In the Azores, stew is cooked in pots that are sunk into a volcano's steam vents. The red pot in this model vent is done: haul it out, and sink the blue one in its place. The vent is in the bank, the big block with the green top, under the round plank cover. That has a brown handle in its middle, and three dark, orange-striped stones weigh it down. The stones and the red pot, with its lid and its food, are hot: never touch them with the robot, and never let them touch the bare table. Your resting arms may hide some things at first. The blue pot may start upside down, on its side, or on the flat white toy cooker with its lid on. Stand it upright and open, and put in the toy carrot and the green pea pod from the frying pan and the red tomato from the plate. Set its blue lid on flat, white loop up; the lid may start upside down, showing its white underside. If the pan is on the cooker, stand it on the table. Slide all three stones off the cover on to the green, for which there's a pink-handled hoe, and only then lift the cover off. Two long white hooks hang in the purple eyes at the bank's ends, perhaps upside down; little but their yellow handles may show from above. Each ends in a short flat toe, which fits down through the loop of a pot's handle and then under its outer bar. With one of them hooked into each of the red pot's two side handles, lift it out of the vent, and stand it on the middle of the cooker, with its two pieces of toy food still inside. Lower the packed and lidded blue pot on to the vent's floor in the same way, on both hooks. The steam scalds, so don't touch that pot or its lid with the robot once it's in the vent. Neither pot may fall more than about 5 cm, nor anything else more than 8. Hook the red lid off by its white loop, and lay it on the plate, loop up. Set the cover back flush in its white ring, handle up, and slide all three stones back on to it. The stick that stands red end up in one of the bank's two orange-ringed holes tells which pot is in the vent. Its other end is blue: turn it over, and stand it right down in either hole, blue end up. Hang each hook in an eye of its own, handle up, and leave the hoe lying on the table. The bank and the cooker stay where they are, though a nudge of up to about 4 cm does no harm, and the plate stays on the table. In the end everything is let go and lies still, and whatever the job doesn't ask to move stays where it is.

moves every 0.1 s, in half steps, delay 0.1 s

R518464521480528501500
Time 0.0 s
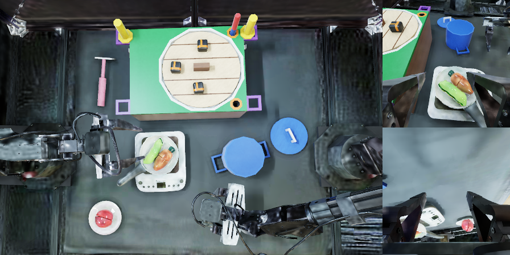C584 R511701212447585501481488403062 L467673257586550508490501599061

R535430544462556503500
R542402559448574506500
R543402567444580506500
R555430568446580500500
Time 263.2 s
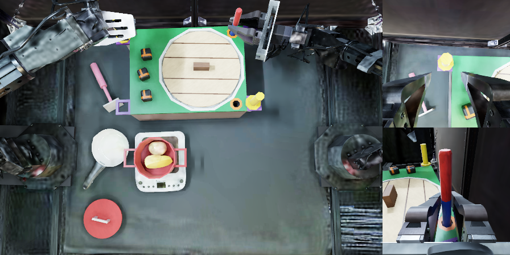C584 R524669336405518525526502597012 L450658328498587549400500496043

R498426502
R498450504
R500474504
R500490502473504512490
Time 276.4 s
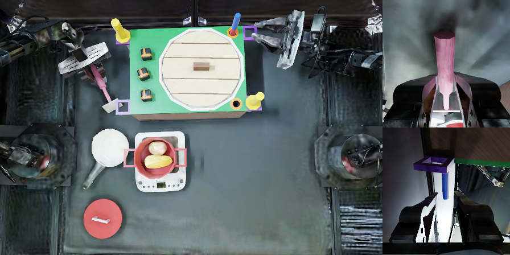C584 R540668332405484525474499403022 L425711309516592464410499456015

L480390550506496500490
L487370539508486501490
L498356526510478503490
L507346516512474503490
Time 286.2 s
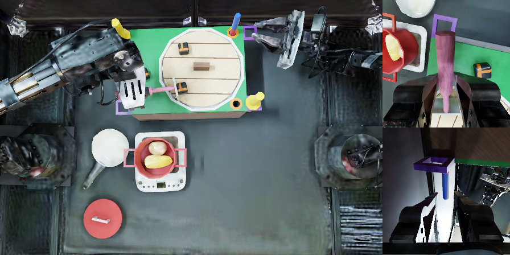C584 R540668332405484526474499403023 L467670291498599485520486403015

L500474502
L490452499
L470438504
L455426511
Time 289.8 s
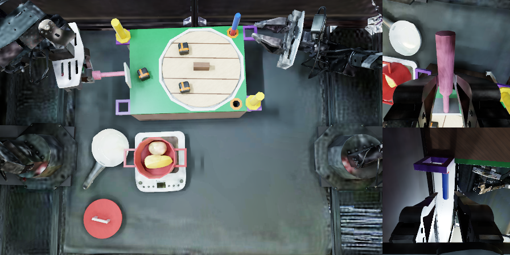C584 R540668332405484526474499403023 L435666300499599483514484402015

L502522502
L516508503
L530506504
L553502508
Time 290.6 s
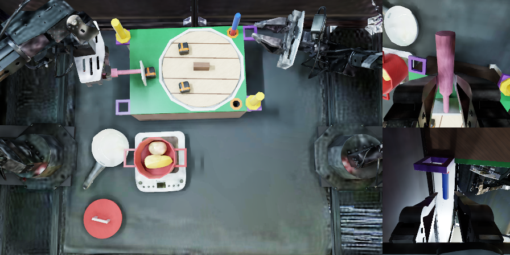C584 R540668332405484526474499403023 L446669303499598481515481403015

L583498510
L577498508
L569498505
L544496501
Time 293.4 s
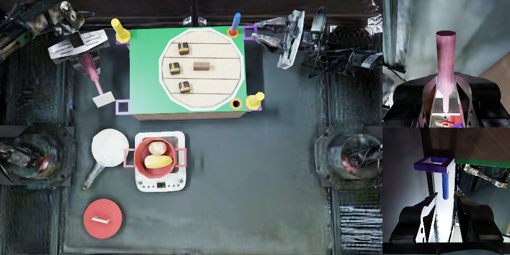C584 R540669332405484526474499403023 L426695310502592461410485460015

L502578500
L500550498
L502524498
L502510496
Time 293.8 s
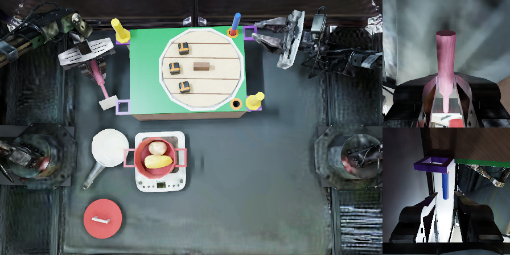C584 R540669332405484526474499403023 L426706310502592461409485460015

L502506496
L502504498
L502504498
L502504496
L502504496
L502504496
L502504498
L502504498
L502504498
L502504496
L500504498
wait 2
L502514500
L502526498
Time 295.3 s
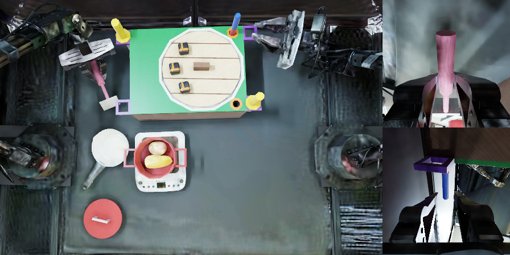C584 R540669332405484526474499403023 L426707310502592461410485460015

L500534498
L500538498
L500526498
L500512500
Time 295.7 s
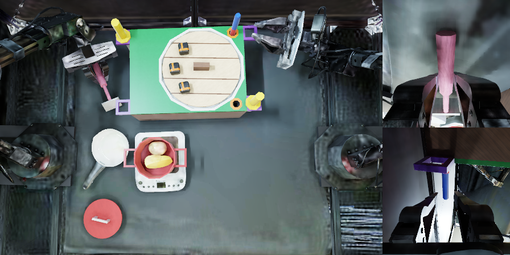C584 R540669332405484526474499403023 L426712310502592461409485460015

L500506498
L500506498
L500506498500500500522
L500506498500500500522
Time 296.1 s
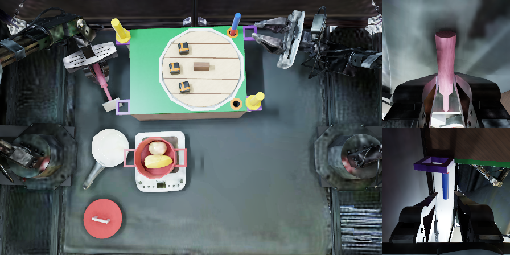C584 R540669332405484526474499403023 L426712310502592460410485460016

L500504498500500500518
hold
hold
hold
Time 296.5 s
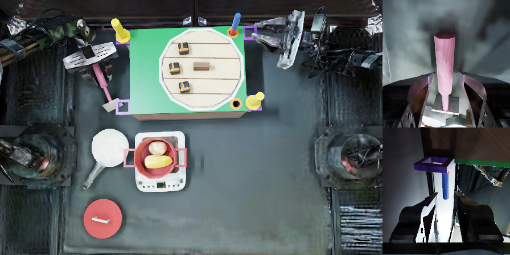C584 R540669332405484526474499403023 L426713310502592461409485460034

hold
L500468498
L500432498
L500402500
L503390508
L503422508
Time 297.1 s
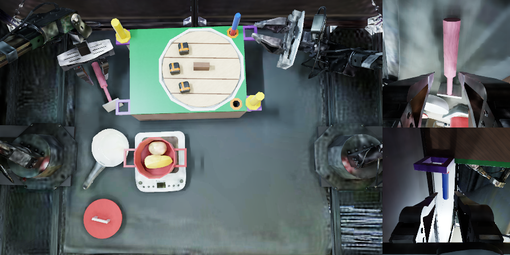C584 R540669332405484526474499403023 L425703309501591459409484461035

L503458508
L503482508
L505488510
L505488510
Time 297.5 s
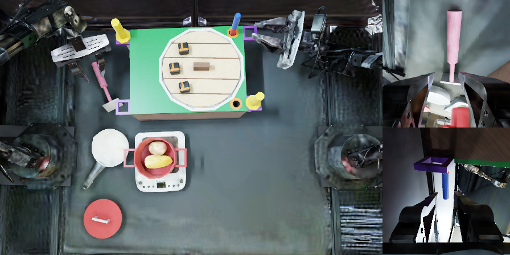C584 R540669332405484526474499403023 L425697309501591459409484461035

L503488510
L503488508
L503488508
L505488510
L503490510
L503490510
L503490510
L503490510
L505488508
L502490506
L502492504
L500496502
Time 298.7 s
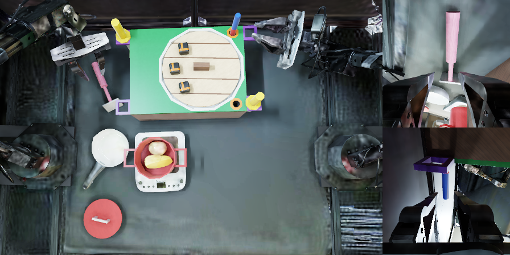C584 R540669332405484526474499403023 L426696309502592460409484461035

L500496502
L500496502
L500496502
L500496502
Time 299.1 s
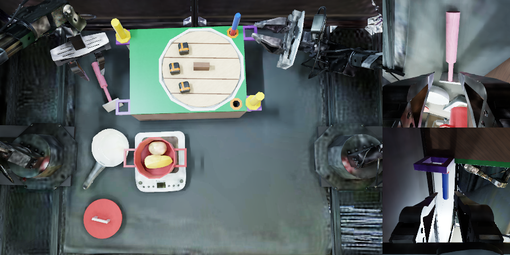C584 R540669332405484526474499403023 L426696309502592460409484461035

L500496502
L502498502
hold
hold
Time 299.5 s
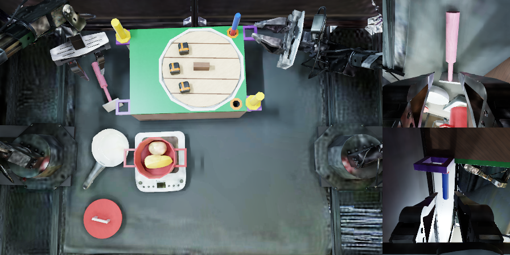C584 R540669332405484526474499403023 L426696309502592460409485460035

hold
hold
hold
hold
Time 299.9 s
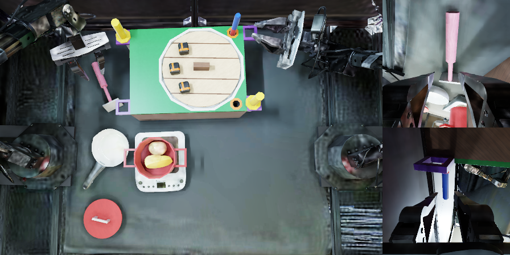C584 R540669332405484526474499403023 L426696310502592460410485460035

done
